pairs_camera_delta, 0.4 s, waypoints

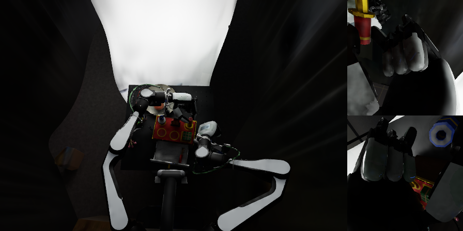R 198 126 1156, 2 37 93, -15 92 -37, 59, tips 39 113 70, 43 32 80, 23 76 1, 39 72 -12, 53 71 -25. L 81 20 1089, 48 81 -33, 88 -44 18, 18, tips 34 -94 74, 36 -54 81, 15 -76 10, 30 -76 -4, 44 -76 -15. Camera 1184, 1 -37 -93

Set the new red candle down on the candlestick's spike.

R: position x=+2 y=+4 z=+5 rotation rx=+0.3 ry=-2.2 rz=+1.3 grip=+6 thumb thumb_x=+0 thumb_y=-1 thumb_z=+0 index index_x=+0 index_y=+0 index_z=+0 | L: position x=+0 y=+1 z=+1 rotation rx=-0.2 ry=+0.1 rz=+0.0 grip=+12 thumb thumb_x=+0 thumb_y=+0 thumb_z=+0 index index_x=+0 index_y=+0 index_z=+0
